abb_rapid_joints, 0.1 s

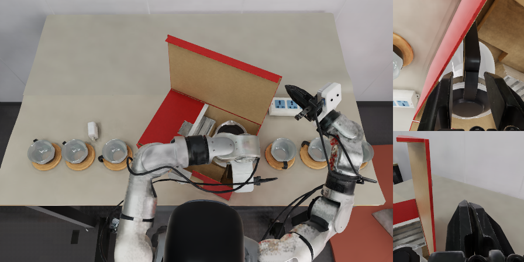R joints -52 -56 -4 22 46 33 50, 407 -191 281, 73 68 -3, 68 -73 -1, 0. L joints -115 16 -88 16 -9 -5 -79, 263 -75 141, 20 0 -98, -9 100 -2, 30. Camera -6 5 876, 43 4 -90, 6 -100 -1
T_ROB_R: MoveAbsJ [-51.6,-55.8,-4.2,21.7,46.0,33.2,50.0], vmax, fine, tool0;
T_ROB_R: g_MoveTo 0.0;
T_ROB_L: MoveAbsJ [-114.8,16.5,-88.0,16.5,-8.6,-4.5,-79.0], vmax, fine, tool0;
T_ROB_L: g_MoveTo 30.0;

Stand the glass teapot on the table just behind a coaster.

T_ROB_L: MoveAbsJ [-115.5,15.3,-89.4,19.2,-8.7,-8.4,-78.4], vmax, fine, tool0;
T_ROB_L: g_MoveTo 31.4;
